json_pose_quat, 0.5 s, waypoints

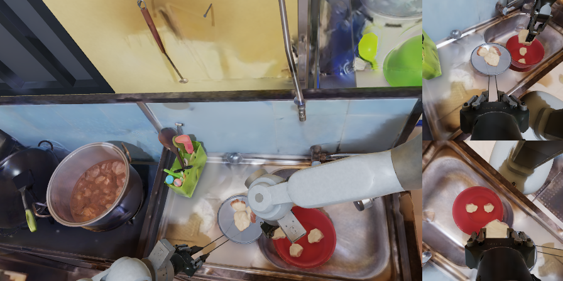R 383 -91 219, 0 0 -100, -34 94 0, 48. L 375 139 223, 29 -42 -86, -82 -58 0, 26. Camera 148 -70 1158, 54 10 -84, -18 -95 -24
{"right": {"position": [0.383, -0.091, 0.219], "rotation": [0.000, 0.175, -0.985, -0.002], "gripper": 0.048}, "left": {"position": [0.375, 0.139, 0.223], "rotation": [0.122, 0.856, -0.444, 0.234], "gripper": 0.026}}

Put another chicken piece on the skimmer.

{"right": {"position": [0.412, -0.037, 0.217], "rotation": [-0.001, 0.173, -0.985, -0.002], "gripper": 0.041}, "left": {"gripper": 0.000}}
